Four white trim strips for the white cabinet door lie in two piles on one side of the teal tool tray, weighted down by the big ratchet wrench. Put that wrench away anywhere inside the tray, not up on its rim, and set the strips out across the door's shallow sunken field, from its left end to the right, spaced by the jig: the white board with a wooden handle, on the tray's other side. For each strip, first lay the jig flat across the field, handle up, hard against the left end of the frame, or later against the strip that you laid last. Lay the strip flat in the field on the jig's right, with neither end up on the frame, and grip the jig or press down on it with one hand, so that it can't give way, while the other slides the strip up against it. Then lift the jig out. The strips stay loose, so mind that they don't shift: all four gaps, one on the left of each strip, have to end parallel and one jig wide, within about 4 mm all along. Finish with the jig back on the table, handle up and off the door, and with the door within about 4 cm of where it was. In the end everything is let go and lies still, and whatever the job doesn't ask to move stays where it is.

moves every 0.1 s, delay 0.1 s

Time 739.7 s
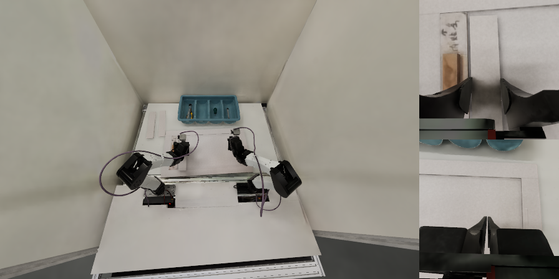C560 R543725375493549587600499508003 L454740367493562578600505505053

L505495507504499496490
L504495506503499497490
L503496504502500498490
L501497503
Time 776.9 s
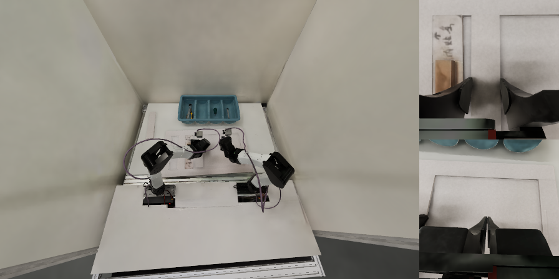C560 R530725375494548587600499508002 L484742373494565576600501506053

L499502500
hold
hold
L499501500499501500514
L499501500499501500509
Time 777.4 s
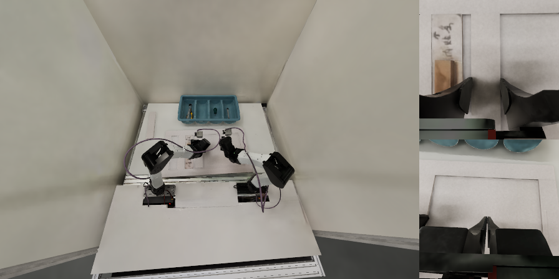C560 R530725375494548587600499508002 L484742373495565576600501506053

L499501500499500500508
L501499499
L502498497
L502498498
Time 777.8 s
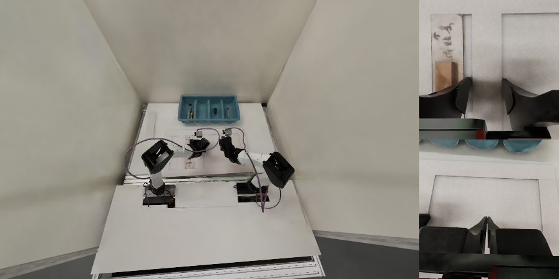C560 R530725375494548587600499508002 L483743374495566575600501506062

L501498498
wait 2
L499488509508498501500
L498477520515496502500
L501461521518496497500
L505447520519497493500
L501445514512498491500
L496444511506500491500
